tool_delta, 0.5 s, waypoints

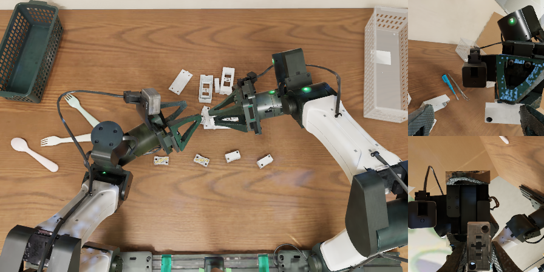R 28 674 280, -97 19 -16, 24 83 -50, 20. L -27 674 289, 84 2 55, 47 -55 -69, 68. Camera 899, 1 94 33, 100 -1 0

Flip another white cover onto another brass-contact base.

R500500500500500499494 L479526519497496499501
